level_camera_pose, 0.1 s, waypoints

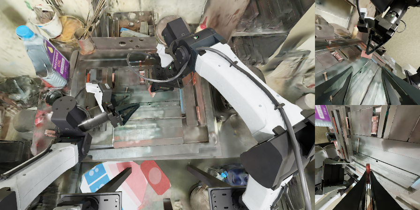R -5 492 190, -54 83 -14, 82 55 12, 8. L -82 485 145, 85 18 49, 51 -49 -71, 64. Camera 605, 1 97 26, 100 -1 0
R499623298446583486582555512008 L480621286585518549551451429064

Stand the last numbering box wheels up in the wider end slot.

R498635303477597508597522513000 L461614288566533567575465444064
